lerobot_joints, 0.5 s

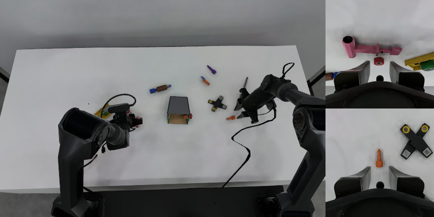R joints -9 126 -72 18 47 63, 364 -261 53, -6 26 -96, 98 19 -1, 29. L joints -27 126 -38 -35 -39 7, 367 208 35, 67 5 -74, -7 100 1, 34. Camera 20 38 954, 38 2 -93, -1 -100 -2
{"right_j1.pos": -9.0, "right_j2.pos": 126.3, "right_j3.pos": -71.5, "right_j4.pos": 18.1, "right_j5.pos": 47.4, "right_j6.pos": 63.4, "right_grip.pos": 30, "left_j1.pos": -27.3, "left_j2.pos": 126.4, "left_j3.pos": -38.3, "left_j4.pos": -35.0, "left_j5.pos": -38.6, "left_j6.pos": 7.3, "left_grip.pos": 34}

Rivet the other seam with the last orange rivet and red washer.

{"right_j1.pos": -9.0, "right_j2.pos": 126.3, "right_j3.pos": -71.5, "right_j4.pos": 18.1, "right_j5.pos": 47.4, "right_j6.pos": 63.4, "right_grip.pos": 29, "left_j1.pos": -26.9, "left_j2.pos": 126.1, "left_j3.pos": -38.6, "left_j4.pos": -34.8, "left_j5.pos": -40.4, "left_j6.pos": 6.9, "left_grip.pos": 35}
